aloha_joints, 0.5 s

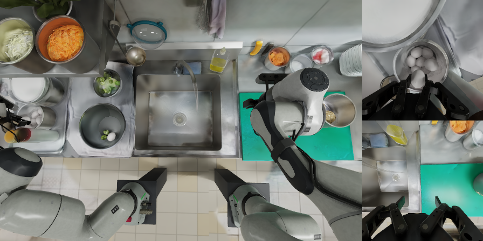R joints 3 -12 -2 -140 0 128 0, 456 -302 241, 0 1 -100, 0 -100 -1, 88. L joints 47 42 11 -84 -5 124 87, 404 904 115, -4 0 -100, -48 -88 2, 42. Camera 299 0 1018, 12 5 -99, 1 -100 -5
[0.813, 0.732, 0.188, -1.466, -0.087, 2.166, 1.511, 0.47, 0.047, -0.209, -0.038, -2.451, 0.000, 2.229, 0.008, 1.00]

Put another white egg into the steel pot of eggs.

[0.839, 0.763, 0.160, -1.463, -0.120, 2.215, 1.553, 0.23, 0.047, -0.209, -0.038, -2.451, 0.000, 2.229, 0.008, 1.00]
